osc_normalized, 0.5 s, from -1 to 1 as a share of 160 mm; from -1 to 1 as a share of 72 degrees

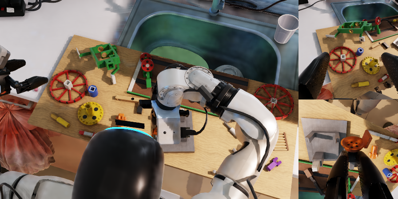R 234 -19 138, -6 13 -99, -24 96 14, 12. L 290 301 198, 70 -53 -48, -52 -84 15, 78. Camera -90 -50 860, 47 8 -88, 16 -99 0

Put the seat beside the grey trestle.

[0.120, 0.231, -0.531, -0.112, 0.027, 0.008, 1.00, 0.000, 0.000, 0.000, 0.000, 0.000, 0.000, -1.00]
